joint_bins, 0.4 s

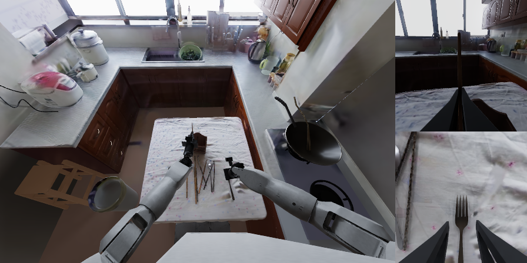R joints -18 -38 62 85 -87 -39 -44, 433 -164 49, 17 3 -98, 15 -99 0, 40. L joints 10 17 -38 -68 19 -28 -21, 657 89 226, 99 -15 9, -15 -99 1, 5. Torso joints -40. Base. Head 0 55. Camera 161 58 963, 57 -1 -82, 0 -100 1

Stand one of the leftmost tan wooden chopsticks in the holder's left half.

128 128 128 128 128 128 128 111 130 120 127 154 125 111 134 0 128 128 128 128 128 128
